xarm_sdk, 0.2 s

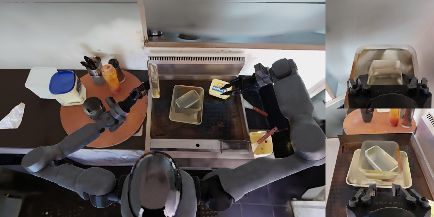R 494 -319 303, 6 70 -72, 100 -8 0, 32. L 458 48 448, 49 -73 48, -50 22 84, 74. Camera -24 -28 1182, 43 3 -90, 2 -100 -2
right.set_servo_cartesian([493.5, -319.2, 302.7, 179.9, -44.3, 85.3])
right.set_gripper_position(270)
left.set_servo_cartesian([458.3, 48.2, 447.8, 60.3, -14.8, 42.2])
left.set_gripper_position(617)

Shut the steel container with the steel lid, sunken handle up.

right.set_servo_cartesian([493.5, -319.2, 302.5, 179.8, -44.2, 85.4])
right.set_gripper_position(262)
left.set_servo_cartesian([457.6, 47.7, 449.0, 60.0, -14.7, 42.2])
left.set_gripper_position(468)
